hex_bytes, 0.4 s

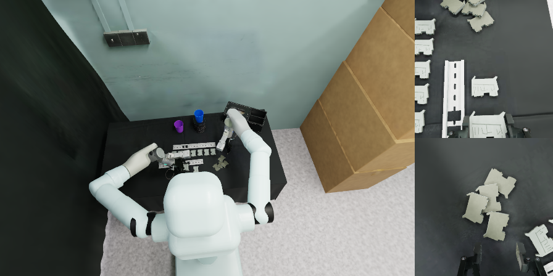R 76 1272 672, -16 93 -33, -90 -1 43, 46. L -165 1276 560, 57 82 6, 11 0 -99, 47. Camera 1336, -2 85 52, 100 2 0

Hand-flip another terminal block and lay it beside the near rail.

8007EE9CE7A358F8A054A7C97FF9848177FC7F57DB
